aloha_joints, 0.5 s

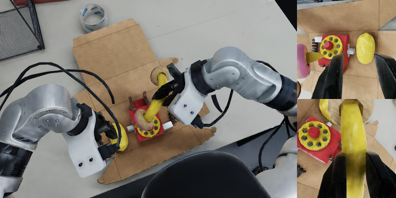R joints -59 -68 29 -23 17 6 67, 264 -47 172, 16 69 -71, 67 46 59, 15. L joints -102 67 -77 5 -33 -54 -92, 220 88 171, -22 -31 -93, 2 95 -32, 31. Camera 94 45 674, 34 -13 -93, -36 -93 0
[-1.772, 1.176, -1.342, 0.096, -0.578, -0.934, -1.601, 0.37, -1.033, -1.182, 0.506, -0.394, 0.302, 0.101, 1.170, 0.19]

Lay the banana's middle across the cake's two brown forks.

[-1.675, 1.323, -1.670, -0.112, -0.166, -0.745, -1.412, 0.39, -1.367, -0.837, 0.833, -0.245, 0.225, 0.933, 1.130, 0.00]
